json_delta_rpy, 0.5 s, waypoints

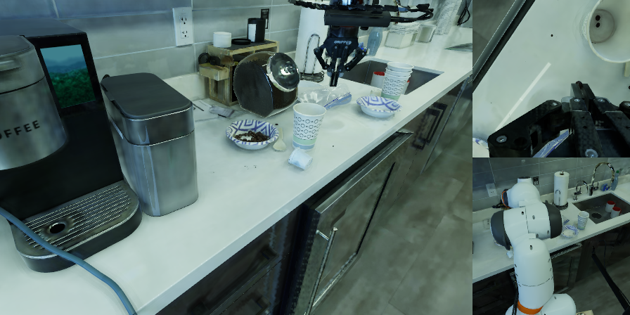R 622 -16 173, -4 1 -100, 62 79 -2, 7. Camera 91 566 404, 74 -40 -55, -46 -89 2

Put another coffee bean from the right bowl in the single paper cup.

{"arm": {"position": {"x": -16.8, "y": 75.9, "z": -10.6}, "rotation": {"roll": -0.4, "pitch": -1.7, "yaw": 9.6}, "grip": 0.00}}
